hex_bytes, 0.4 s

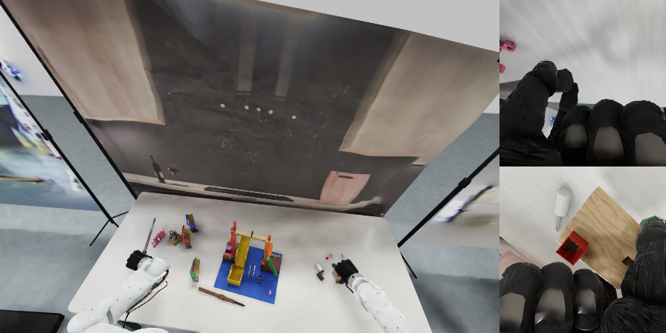R 467 1198 444, -9 100 2, 0 2 -100, 46, tips -14 -111 187, -15 -174 186, -4 -125 121, 9 -127 110, 20 -126 101. L -543 1212 531, 0 73 69, -100 2 -2, 17, tips 6 125 183, 0 162 182, 1 125 124, 13 124 111, 23 124 101. Camera 1274, 1 71 71, 100 -1 0

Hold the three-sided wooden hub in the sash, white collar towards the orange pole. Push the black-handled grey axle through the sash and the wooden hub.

7FF7FD7FE800800800FFF800800800800800800800800800800800800800800800800800800800800800FFF800800800800800800800800800800800800800800800
